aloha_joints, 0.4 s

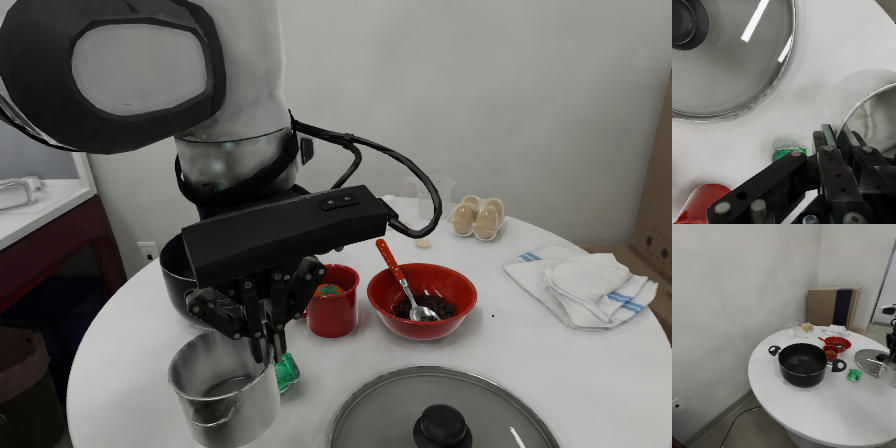R joints -26 6 6 -156 -3 163 -72, 376 -124 149, 0 0 -100, -83 56 0, 4. Camera 133 -361 429, 77 48 -42, 50 -86 -6
[-0.448, 0.109, 0.113, -2.731, -0.055, 2.846, -1.257, 0.05]

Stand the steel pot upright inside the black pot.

[-0.447, 0.089, 0.117, -2.726, -0.048, 2.822, -1.257, 0.00]
